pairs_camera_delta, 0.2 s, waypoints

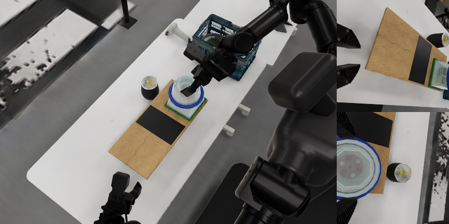R 77 -119 1336, -48 24 84, 43 -77 47, 102. L -138 277 1200, 19 -22 96, 96 23 -14, 30. Camera 1332, 0 -51 -86

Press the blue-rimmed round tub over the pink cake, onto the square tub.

R: position x=+5 y=-6 z=-10 rotation rx=-0.2 ry=+0.3 rz=-0.2 grip=-1 | L: position x=+0 y=+0 z=+0 rotation rx=+0.0 ry=+0.0 rz=+0.0
